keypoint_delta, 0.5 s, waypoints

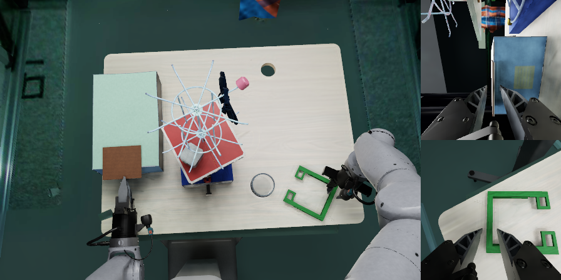R 373 1135 104, -17 93 -34, -89 0 46, 27. L -246 1051 133, -6 1 100, 0 100 -1, 24. Camera 1163, 0 97 23, 100 0 0

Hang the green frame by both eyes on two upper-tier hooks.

R500514501503499497495499501 L498500515501494501501503501
